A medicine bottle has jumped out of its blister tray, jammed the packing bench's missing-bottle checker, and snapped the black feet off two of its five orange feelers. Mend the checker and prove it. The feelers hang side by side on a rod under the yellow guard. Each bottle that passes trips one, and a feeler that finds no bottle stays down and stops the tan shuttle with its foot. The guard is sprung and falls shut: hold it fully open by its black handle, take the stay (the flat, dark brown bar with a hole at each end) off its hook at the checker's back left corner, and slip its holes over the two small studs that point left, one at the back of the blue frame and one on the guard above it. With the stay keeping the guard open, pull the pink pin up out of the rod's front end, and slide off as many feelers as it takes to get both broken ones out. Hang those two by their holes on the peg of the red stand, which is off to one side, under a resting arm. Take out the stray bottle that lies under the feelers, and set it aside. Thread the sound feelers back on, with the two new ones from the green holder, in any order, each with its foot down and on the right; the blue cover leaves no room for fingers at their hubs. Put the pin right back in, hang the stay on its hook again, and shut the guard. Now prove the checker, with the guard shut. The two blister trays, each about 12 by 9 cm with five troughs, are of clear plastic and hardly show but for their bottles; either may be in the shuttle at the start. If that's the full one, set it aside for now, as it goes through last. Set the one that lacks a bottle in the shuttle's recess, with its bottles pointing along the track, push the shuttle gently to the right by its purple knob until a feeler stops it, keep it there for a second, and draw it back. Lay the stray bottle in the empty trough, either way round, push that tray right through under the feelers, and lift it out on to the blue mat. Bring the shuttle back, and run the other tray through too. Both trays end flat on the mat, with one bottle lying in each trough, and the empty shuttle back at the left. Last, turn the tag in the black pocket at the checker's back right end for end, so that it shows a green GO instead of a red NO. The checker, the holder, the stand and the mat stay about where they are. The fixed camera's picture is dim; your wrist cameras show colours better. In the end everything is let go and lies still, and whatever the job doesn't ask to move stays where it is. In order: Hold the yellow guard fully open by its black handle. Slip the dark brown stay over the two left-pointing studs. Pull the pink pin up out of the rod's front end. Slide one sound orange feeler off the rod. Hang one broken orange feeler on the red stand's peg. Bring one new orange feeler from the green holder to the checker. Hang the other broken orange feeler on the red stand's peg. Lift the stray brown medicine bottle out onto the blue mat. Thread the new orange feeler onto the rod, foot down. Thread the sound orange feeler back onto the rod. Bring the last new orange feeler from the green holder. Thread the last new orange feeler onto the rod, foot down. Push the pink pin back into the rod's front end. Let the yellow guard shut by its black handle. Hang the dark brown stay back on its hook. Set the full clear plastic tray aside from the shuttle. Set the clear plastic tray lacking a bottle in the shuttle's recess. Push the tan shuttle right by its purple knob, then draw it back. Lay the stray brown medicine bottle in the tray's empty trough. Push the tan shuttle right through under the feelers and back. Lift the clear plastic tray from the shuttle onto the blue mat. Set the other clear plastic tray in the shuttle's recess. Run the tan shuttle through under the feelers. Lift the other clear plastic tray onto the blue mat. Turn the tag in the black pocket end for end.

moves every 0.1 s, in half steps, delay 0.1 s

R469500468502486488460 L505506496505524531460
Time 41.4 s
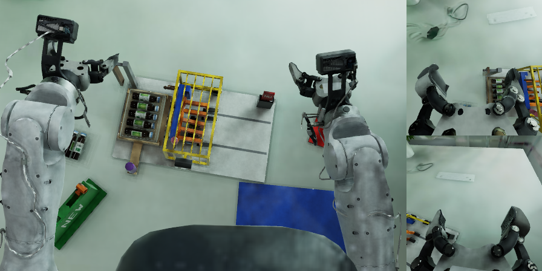C576 R563716346486527595599500515121e583709207 L440709348512557582599501485120e420701223

R437502436501470478460 L508512492509550561460
R419506419501464471460 L508518488512558573460
R424506420501464471460 L508518488512558573460
R421506418502464473468 L510518487510560574460
R424508420503464471482 L508516488511558576460
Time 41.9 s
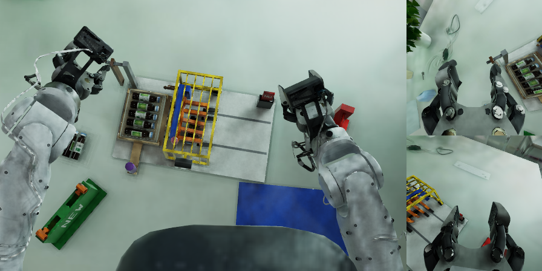C576 R547716331468530590590480539057e590706199 L442712345517557580568553449055e405694223

R421508417501464471495 L510516489513558575471
R423506418502464473500 L512518488511558571484
R421504418502464473500 L510518487510558574495
R421504418501464471500 L508516488510560574500
R421502418502464473500 L510516489510560574500
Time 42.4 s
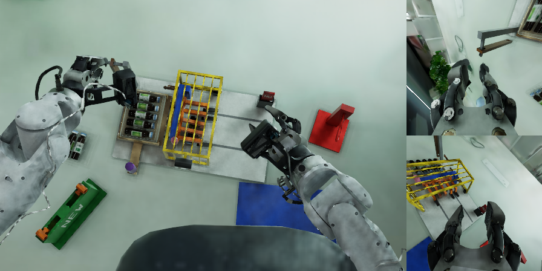C576 R528717310450539577565459564046e599701194 L444716343519560577488580441019e390680227

R422502420503464472500 L509516490510558574500
R424500420503464472500 L510522487509558572500
R422498420502464473500 L509526490512558573500
R423498422502464475500 L508536488512558573500
R421498423504464474500 L508544488510558574500
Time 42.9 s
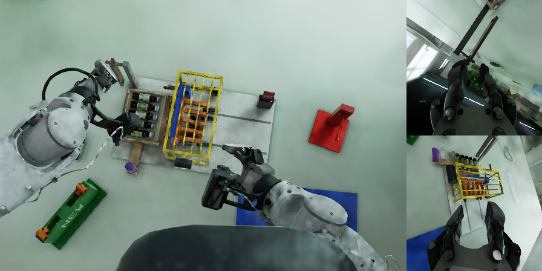C576 R509719290440553559529446579046e602700197 L447722340517565574416549476019e384665235

R452496453503478486500 L506550489510558574500e506444550
R478492485502492499500 L509550490509558572500e520412576
L504528494506534543500
L495504504505512517500e508470523
L496498506
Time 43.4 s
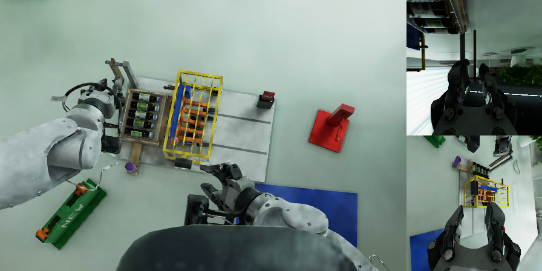C576 R501718282437557552515443581046e600702201 L448732337513567573401501517019e386652247

hold
hold
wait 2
R484516513 L503518523
R466532528 L509536546
R457538532 L507540547
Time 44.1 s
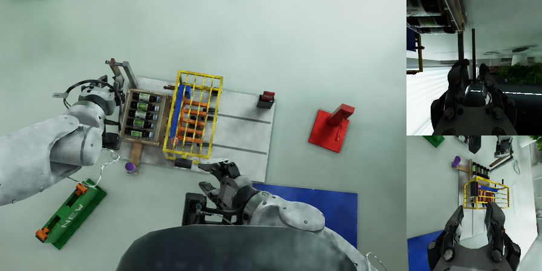C576 R499720284437557552514442580046e598702202 L449734341513566574402500517019e388652249

R455536532 L504536540e538498538
R472522521 L501520522e523488527
R490506507 L502502510
L505496502
L504498500
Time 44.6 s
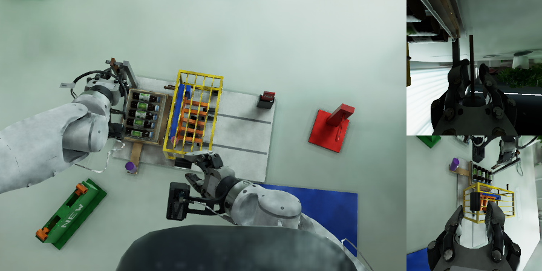C576 R492726288437558552514443581046e592706207 L449740347512567573401500517018e394653255

L504498500
L504498500
L504498500
L504498500
L504498500
L504498500
L504498500
L504498500
L504498500
R500500500499502498462 L503498501500502500482
R500500500499502498462 L503498501498502501482
R500500500500500500475 L498500501498500501492
R500500500500500500488 L496502500500500500494
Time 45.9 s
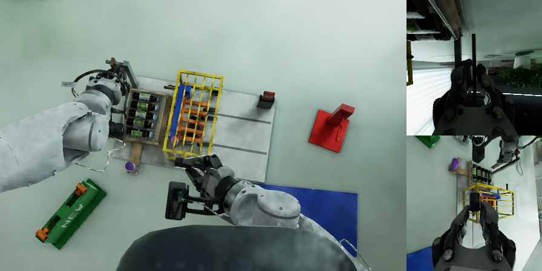C576 R492726289438558553515443581021e591706206 L450739347513567573402500518007e394653255

R500500500500500500489 L496502500500500500494
R500500500500500500488 L496502500500498500494
L494498501
L494494501
L481496502
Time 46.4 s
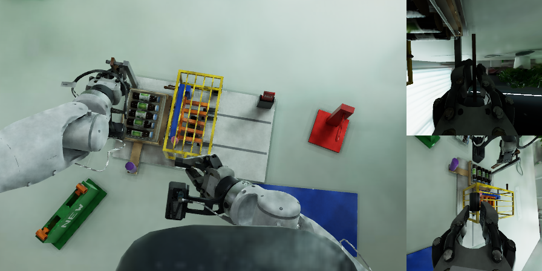C576 R492726289438558553515443581021e591706206 L450739347514567573402500518006e394652255

L469498505e499470507
L459502505e499464509
L454502509
L466504506
L477504501
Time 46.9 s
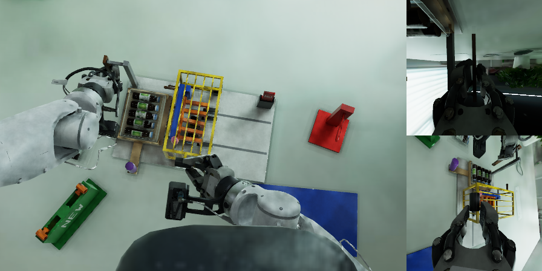C576 R492726289438558553515443581021e591706206 L446738348515566573402501518006e393647256

L487504499
L487504499
L487506499
L487506499
L486506497
L486506497
L487506499
L487506499
L487506499
L487506499
L487506499
L488504498
L492504497
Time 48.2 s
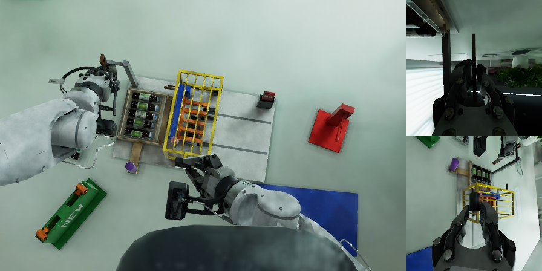C576 R492726289438558553515443581021e591706207 L444738348514567573402501518006e393647256

L495502498
hold
hold
R501488508 L478480475500490489494
R503474516 L460458452500480476494
R506456528 L477452451492468451494
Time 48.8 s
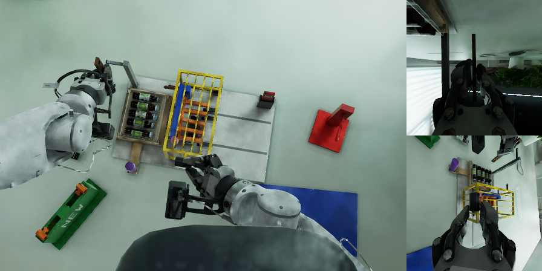C576 R492725289438558552515443581021e590706208 L441736345513566574401506513006e390647252

R507448536 L506454458483462431494
R509442546 L523454473483460425494
R510436554 L521458478481460425494
R511434567 L522462480479462426494
R514434577e495480580 L520464481480460428494
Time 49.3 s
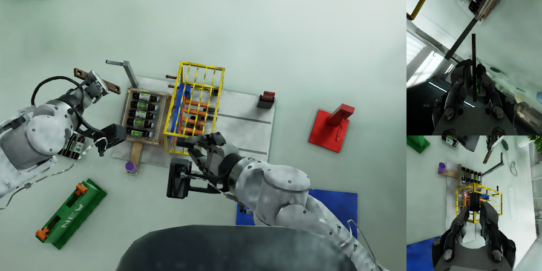C576 R494713299438559552514444581021e586706217 L443725336529565570425561474006e379646239

R516438587e504470590 L525470487481458430494
R518440592 L531480491479456431494
R520450598 L535492500477452431494
R520456602e506452580 L540500507476452434494
R522468606e514444577 L547510513477450436494
